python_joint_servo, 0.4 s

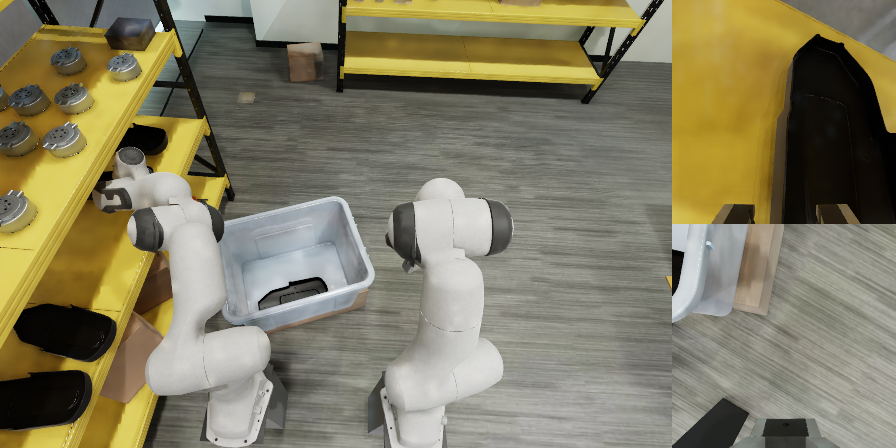R joints 18 25 -20 -146 38 166 -23, 422 -321 434, 0 0 -100, 51 -86 0, 0. L joints 16 67 33 -70 -15 157 -27, 634 791 498, 17 53 -83, 92 21 33, 31. Camera -164 -13 1559, 55 1 -84, 5 -100 2
right.servo_j([0.315, 0.437, -0.354, -2.547, 0.671, 2.903, -0.410])
right.gripper.move(0.000)
left.servo_j([0.284, 1.175, 0.575, -1.213, -0.255, 2.741, -0.472])
left.gripper.move(0.031)

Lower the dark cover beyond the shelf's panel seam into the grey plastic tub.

left.servo_j([0.307, 1.230, 0.561, -1.121, -0.253, 2.719, -0.465])
left.gripper.move(0.030)
